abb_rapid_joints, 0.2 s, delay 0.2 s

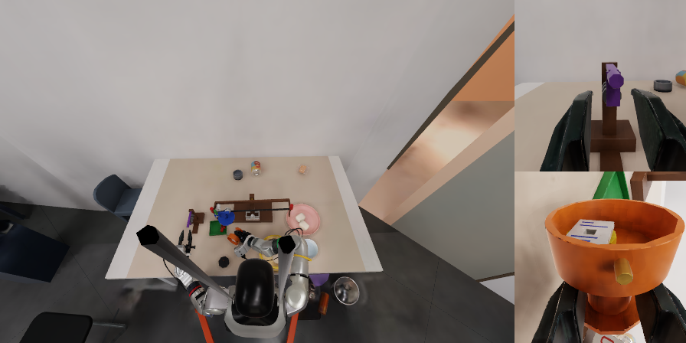R joints -99 -26 110 -8 21 27 -13, 309 117 65, 50 72 -48, 28 39 88, 32. L joints -4 20 43 17 -30 -22 -43, 290 365 124, 96 4 29, 4 -100 0, 29. Camera -71 -6 1077, 63 2 -78, 3 -100 0
T_ROB_R: MoveAbsJ [-98.7,-25.5,109.9,-8.1,20.5,26.9,-12.7], vmax, fine, tool0;
T_ROB_R: g_MoveTo 32.1;
T_ROB_L: MoveAbsJ [-4.5,20.1,43.0,17.2,-29.7,-21.7,-42.9], vmax, fine, tool0;
T_ROB_L: g_MoveTo 29.0;

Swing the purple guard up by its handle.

T_ROB_R: MoveAbsJ [-106.8,-20.9,122.0,-8.9,5.2,32.2,-11.3], vmax, fine, tool0;
T_ROB_R: g_MoveTo 0.0;
T_ROB_L: g_MoveTo 28.4;
